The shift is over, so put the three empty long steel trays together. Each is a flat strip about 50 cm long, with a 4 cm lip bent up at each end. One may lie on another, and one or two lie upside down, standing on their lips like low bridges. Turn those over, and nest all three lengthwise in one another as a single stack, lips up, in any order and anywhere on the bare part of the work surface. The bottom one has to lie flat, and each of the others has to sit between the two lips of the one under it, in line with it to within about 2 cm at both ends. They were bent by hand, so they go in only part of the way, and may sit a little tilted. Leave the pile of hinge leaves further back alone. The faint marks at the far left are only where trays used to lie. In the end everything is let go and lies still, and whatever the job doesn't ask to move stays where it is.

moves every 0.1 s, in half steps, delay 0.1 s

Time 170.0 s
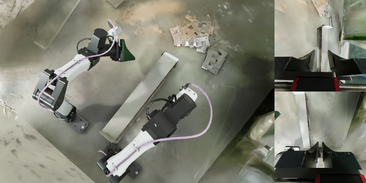C578 R530756283529587540580501440013 L491803356586547522552424460050

hold
hold
hold
hold
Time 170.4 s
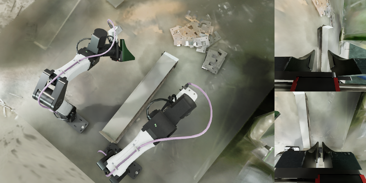C578 R530756283529587540580501440013 L491803356585547522552424461050

hold
hold
hold
hold
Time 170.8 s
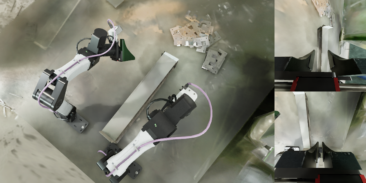C578 R530756282529587540580501440013 L491803356586547522552424460050

hold
hold
hold
hold
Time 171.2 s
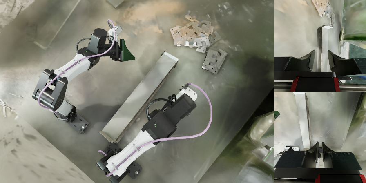C578 R530756282529587540580501440013 L491803356586547522552424460050

done
